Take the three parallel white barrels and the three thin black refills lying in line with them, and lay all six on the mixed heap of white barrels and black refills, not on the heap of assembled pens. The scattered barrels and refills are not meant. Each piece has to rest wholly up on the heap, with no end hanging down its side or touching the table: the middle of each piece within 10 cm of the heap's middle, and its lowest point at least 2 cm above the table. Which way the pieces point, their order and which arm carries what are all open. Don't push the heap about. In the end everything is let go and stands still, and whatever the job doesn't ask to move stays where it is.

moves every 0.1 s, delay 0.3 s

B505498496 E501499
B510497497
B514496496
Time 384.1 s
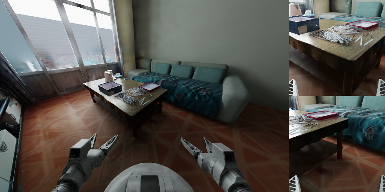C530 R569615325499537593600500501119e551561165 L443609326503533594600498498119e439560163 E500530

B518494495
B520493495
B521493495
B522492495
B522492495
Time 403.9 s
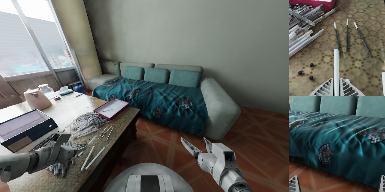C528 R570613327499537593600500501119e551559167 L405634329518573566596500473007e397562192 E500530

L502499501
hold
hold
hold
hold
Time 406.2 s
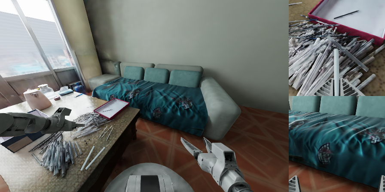C528 R570613327499537593600500501119e551559167 L379624364504577564600498496007e381557230 E500530

L479494527501497501494e496475524
L478492528e497473523
L476500527
L477500527
L476496528
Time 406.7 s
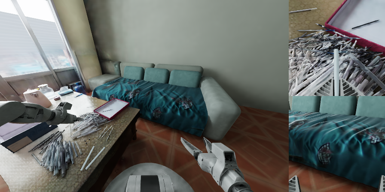C528 R570613327499537593600500501119e551559167 L370625376501578563600498500007e378547243 E500530

L482499521
L486500517e503512513
L492505510e502516507
L500510505
L500509501
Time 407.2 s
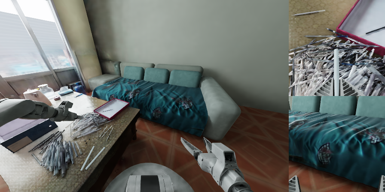C528 R570613327499537593600500501119e551559167 L361628385499577563600500501007e378543252 E500530

L498507501
L498506500
L498505499
L498503500500500500514e501508501
L498503499499500500510e501508501
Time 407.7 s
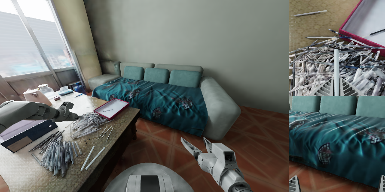C528 R570613327499537593600500501119e551559167 L362632386500577564600499501007e379547254 E500530

L500503499499499500509
hold
hold
hold
L500491497
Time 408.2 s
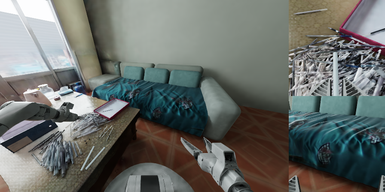C528 R570613327499537593600500501119e551559167 L361632387500577564600499501016e379548254 E500530

L500480495
L500477488
L500478481
L501492484
L502505491
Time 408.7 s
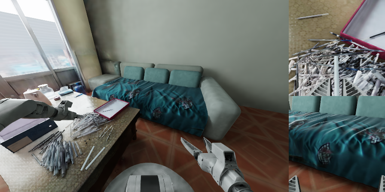C528 R570613327499537593600500501119e551559167 L361624385500576565600499502016e379547252 E500530

L501504497
hold
hold
hold
hold
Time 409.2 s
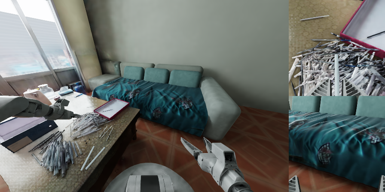C528 R570613327499537593600500501119e551559167 L361622382500577564600499501016e378546248 E500530

L507501491
L513502481
L521510470499501500500
L524514466
L519514474499501499500
L519512474e501502473
L520508471e501500468
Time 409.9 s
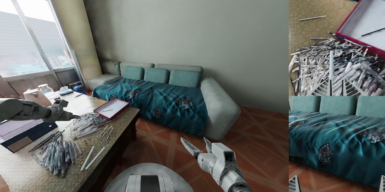C528 R570613327499537593600500501119e551559167 L367620374499576565600500501016e379550240 E500530

L519511469499501500500
L520511469
L522509468500500500500
L523508468e506498465
L523508468501501499500e505491464
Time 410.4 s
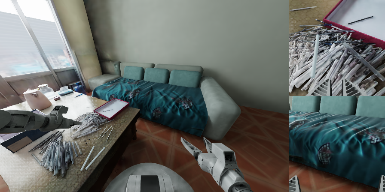C528 R570613327499537593600500501119e551559167 L376622361500576566600500500016e380553225 E500530

L521511466
L522511465
L521508467500500500500
L522508467e512490464
L520507468501500500500e512485464
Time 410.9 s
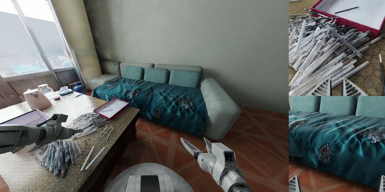C528 R570613327499537593600500501119e551559167 L387624347501574567600500499016e385554209 E500530

L522510467
L521510467
L519508469501500500500
L518510470
L519512472
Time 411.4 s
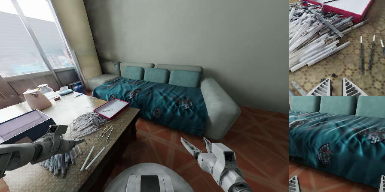C528 R570613327499537593600500501119e551559167 L399628331502574568600499498016e392552194 E500530

L516510476
L512507481
L506504489
L504506492
L504507493
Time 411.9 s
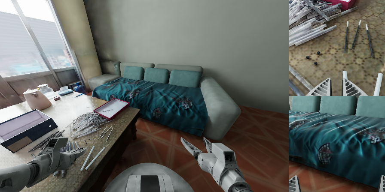C528 R570613327499537593600500501119e551559167 L407632319502573568600499498016e400550182 E500530

L505507493
L504505494
L503504495
L502504496
L502504497
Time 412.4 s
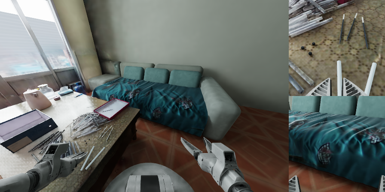C528 R570613327499537593600500501119e551559167 L409635316502573568600499499016e403548178 E500530

L502503497
L502503497
L501502498
hold
Le498495500
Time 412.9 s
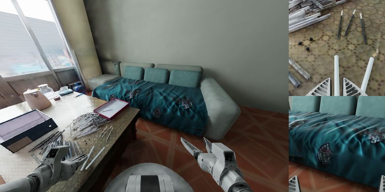C528 R570613327499537593600500501119e551559167 L411637314502573568600499499016e404547177 E500530

Le498495500
hold
hold
hold
L500504504
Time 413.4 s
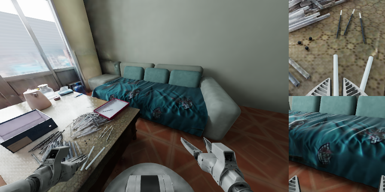C528 R570613327499537593600500501119e551559167 L411637314502573568600500498016e403546177 E500530

L500508508500498500500
L499508511
L499507510
L499506507
L499505505
L498503503
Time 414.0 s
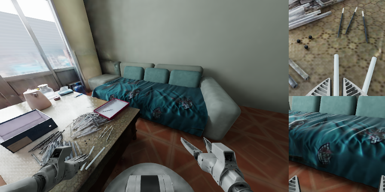C528 R570613327499537593600500501119e551559167 L411640317501573568600499500016e402549179 E500530

L498502503
L498502502
L498501502
L498501502
L498500501
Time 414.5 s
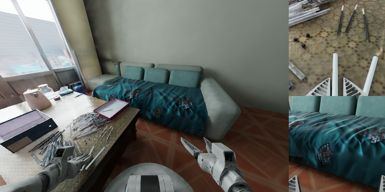C528 R570613327499537593600500501119e551559167 L411643317501573568600499500016e401551181 E500530

L498500501501500501484
L499500501501500500484
L500500500500500500494
L499500499500500500494
L499500500500500500494
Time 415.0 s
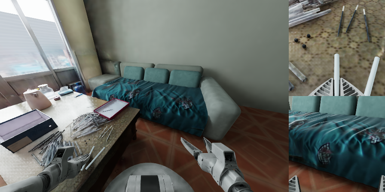C528 R570613327499537593600500501119e551559167 L411643318500573569600499500007e401551181 E500530

L500492500
L500483500
L502476500
L502474499
L502484499
L502495500
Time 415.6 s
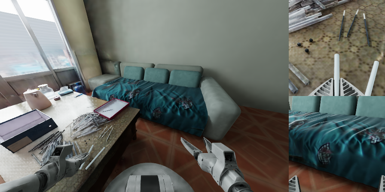C528 R570613327499537593600500501119e551559167 L410637318500573569600499500007e402550180 E500530

hold
L501499501
L501499501
L501499501
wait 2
L493491510500500501494
L486482519
L480483527500501503494
L478488530500501503494
